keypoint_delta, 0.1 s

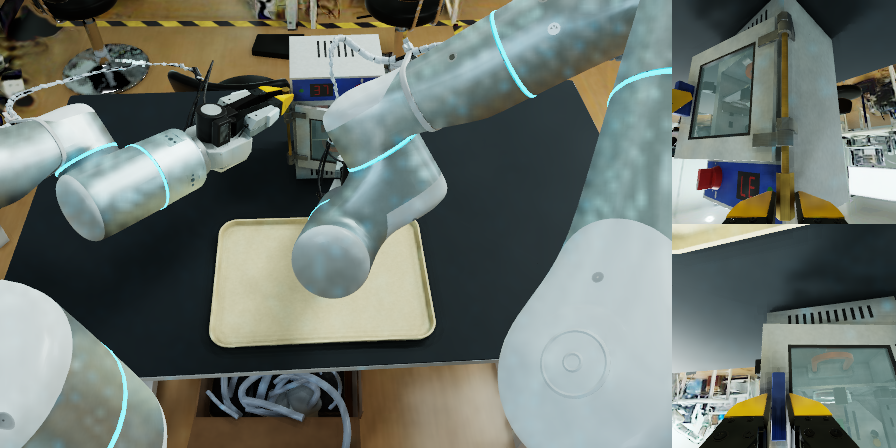R 63 732 741, 16 51 85, -98 0 19, 10. L -86 628 777, 63 22 75, -77 -1 64, 13. Camera 857, 1 79 62, 100 -1 0

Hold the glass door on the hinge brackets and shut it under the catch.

R500500500490500502510500498 L499508500510497493490497509
